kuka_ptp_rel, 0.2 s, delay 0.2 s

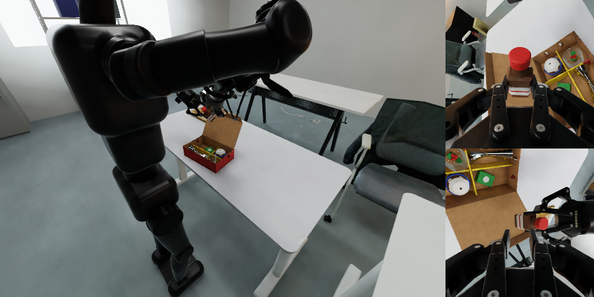R joints 93 -42 -16 119 -28 -2 -21, 326 -19 288, 34 63 -70, -25 78 58, 30. L joints -54 46 -11 -99 -19 1 16, 373 70 226, 36 -74 -57, -79 9 -61, 37. Camera -128 -590 602, 55 60 -58, 74 -67 1

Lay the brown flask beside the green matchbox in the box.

R: PTP_REL {A1 -3.99, A2 -0.53, A3 0.82, A4 0.42, A5 3.99, A6 -3.14, A7 -0.33}
R: GRIP(24.4)
L: PTP_REL {A1 -1.27, A2 -0.77, A3 1.66, A4 1.36, A5 6.97, A6 -3.20, A7 -0.20}
L: GRIP(0.0)
